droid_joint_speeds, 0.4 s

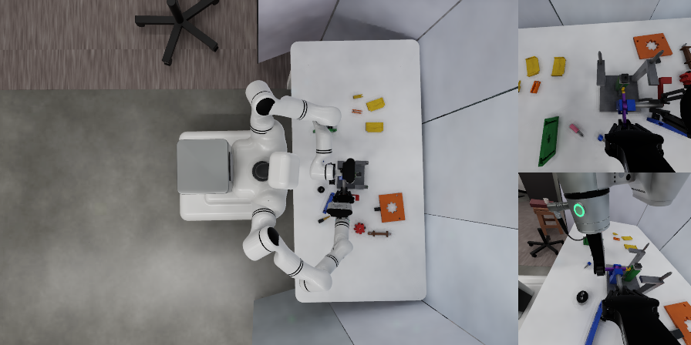R joints 41 83 -158 -64 -27 -29 60, 354 -76 74, 19 70 -69, 98 -5 21, 13. L joints -73 -116 150 74 133 75 -270, 315 -5 55, 27 0 -96, -4 -100 -1, 6. Camera -17 -50 2007, 0 3 -100, 100 -2 0

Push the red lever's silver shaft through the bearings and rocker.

[0.00, 0.00, 0.00, 0.00, 0.00, 0.00, 0.00, 1.00, 0.00, 0.00, 0.00, 0.00, 0.00, 0.00, 0.00, 0.64]
